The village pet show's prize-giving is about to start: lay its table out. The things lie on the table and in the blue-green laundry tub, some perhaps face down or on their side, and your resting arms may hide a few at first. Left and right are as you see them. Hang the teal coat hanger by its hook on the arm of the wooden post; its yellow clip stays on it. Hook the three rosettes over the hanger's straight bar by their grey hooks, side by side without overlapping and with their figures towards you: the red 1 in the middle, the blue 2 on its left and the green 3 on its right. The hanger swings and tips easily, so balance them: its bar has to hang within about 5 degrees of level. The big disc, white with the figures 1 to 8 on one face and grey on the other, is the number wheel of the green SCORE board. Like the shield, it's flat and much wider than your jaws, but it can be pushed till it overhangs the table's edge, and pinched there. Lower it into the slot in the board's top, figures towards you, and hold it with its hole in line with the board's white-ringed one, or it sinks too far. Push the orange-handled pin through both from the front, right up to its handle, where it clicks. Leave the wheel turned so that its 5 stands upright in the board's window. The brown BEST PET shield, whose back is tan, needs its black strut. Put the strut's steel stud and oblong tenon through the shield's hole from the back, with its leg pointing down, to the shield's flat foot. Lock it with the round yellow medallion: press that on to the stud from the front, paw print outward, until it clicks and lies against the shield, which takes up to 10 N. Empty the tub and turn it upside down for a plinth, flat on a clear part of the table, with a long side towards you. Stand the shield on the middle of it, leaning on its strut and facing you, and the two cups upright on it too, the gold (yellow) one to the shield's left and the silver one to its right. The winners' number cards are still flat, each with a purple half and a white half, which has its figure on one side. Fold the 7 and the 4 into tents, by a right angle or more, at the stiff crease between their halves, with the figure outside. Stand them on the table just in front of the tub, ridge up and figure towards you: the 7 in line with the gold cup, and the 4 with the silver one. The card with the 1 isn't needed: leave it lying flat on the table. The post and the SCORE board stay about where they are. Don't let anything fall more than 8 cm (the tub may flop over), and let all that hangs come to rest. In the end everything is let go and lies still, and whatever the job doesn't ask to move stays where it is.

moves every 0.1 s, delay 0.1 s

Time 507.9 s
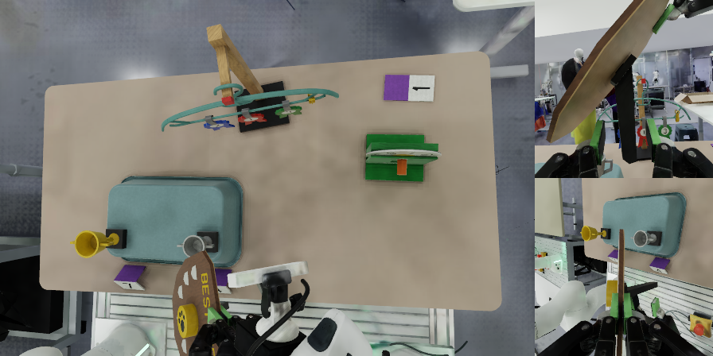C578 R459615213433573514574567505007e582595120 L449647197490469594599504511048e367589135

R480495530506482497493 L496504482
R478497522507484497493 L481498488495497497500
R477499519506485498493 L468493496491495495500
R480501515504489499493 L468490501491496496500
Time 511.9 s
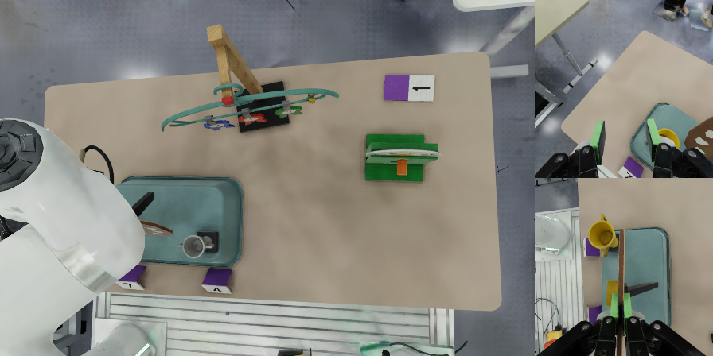C578 R396639242457588480505525597007e501611170 L346625216458573554578498563048e280617123

R500507500501498500493 L494499503497500499500
R501507500501498499493 L496499503497500498500
R501507501501498499493 L495499503497499499500
R500508500501498499493 L494499502497499499500
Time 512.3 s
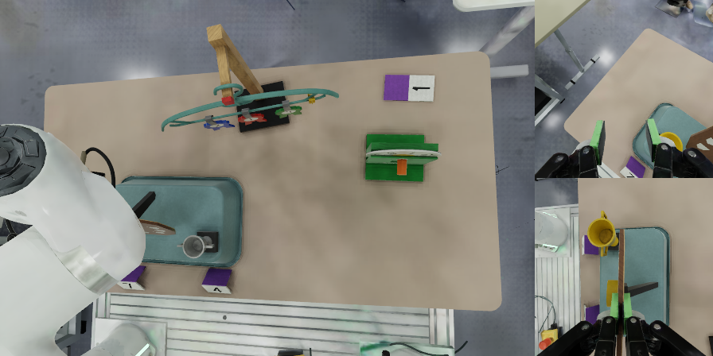C578 R396641242458589480503523597007e501610169 L343625217459575551577499564048e280617122

R500506500 L497499501
R501504502
R502502502
R502502502
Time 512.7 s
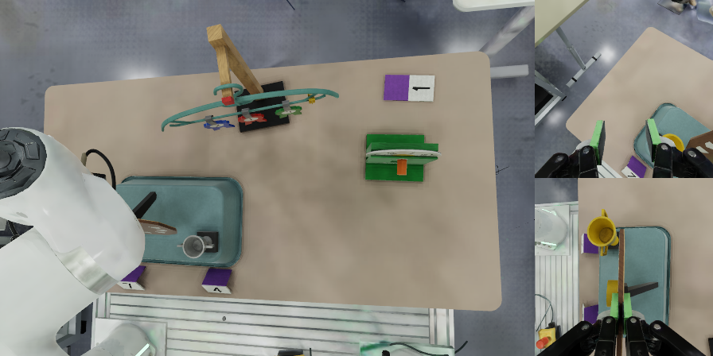C578 R395643241459589480502523597007e501610169 L342624218459577549577500564048e280617122

R501501501
R501501501
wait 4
R500505500
R500510499499500500493
R500511498
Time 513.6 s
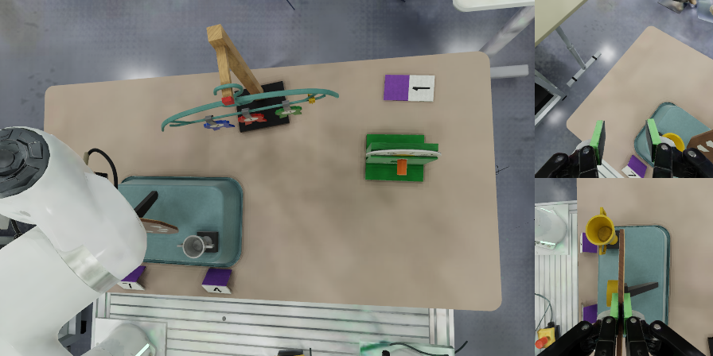C578 R396644242459589480502523597007e501610169 L342625218459577549577500564048e280617122

R499508498498500500493
R499504499
R500505499
R500506499
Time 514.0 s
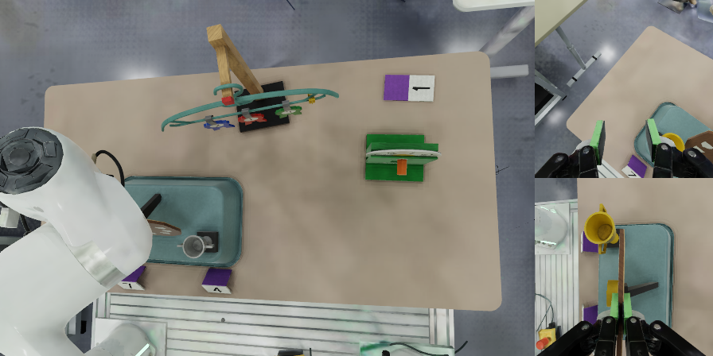C578 R396648241459589478502525597007e501610168 L342625218459577549577500564048e280617122

R499507498
R499504499
hold
hold
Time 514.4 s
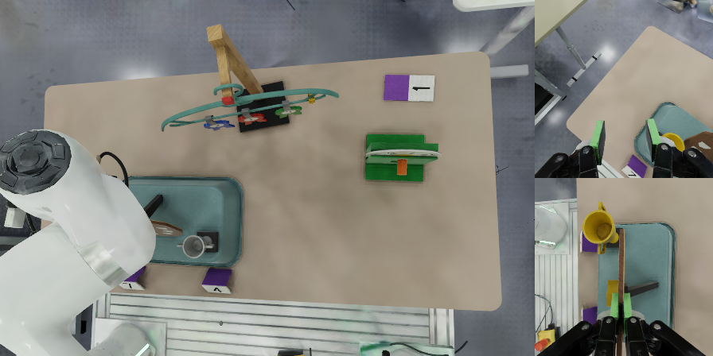C578 R396650241459589478502525597007e501609168 L342625218459577549577500564048e280617122

hold
hold
R500500500500500500533
R500500500500500500533
R500500500500500500532
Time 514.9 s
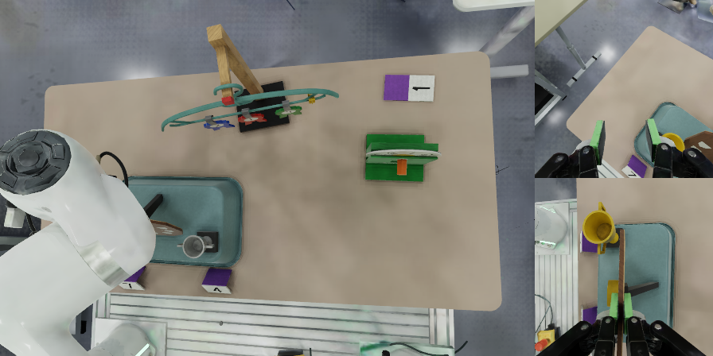C578 R396650241459588478502525597008e501609168 L342625218459577549577500564048e280617122

R501501500500500500522
R501501500500500500513
hold
hold
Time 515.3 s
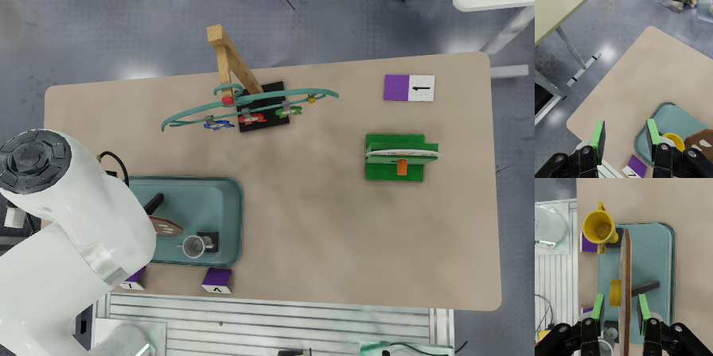C578 R396650241459588478502525597041e501609168 L342625218459577549577500564048e280617122

hold
hold
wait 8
R505489503
R510478505
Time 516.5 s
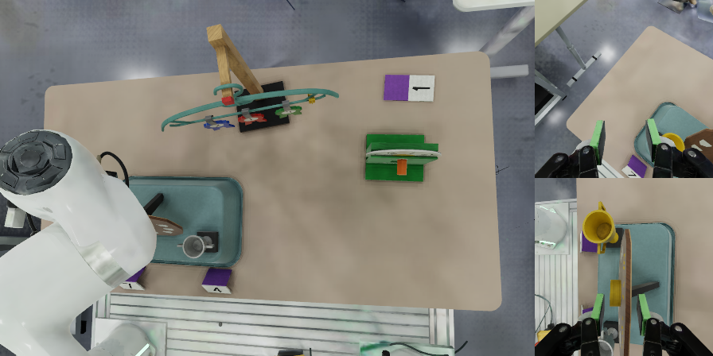C578 R396649241459588478502525597041e502609168 L342625218459577549577500564048e280617122

R514470506
R514472506
R521485501
R530495497
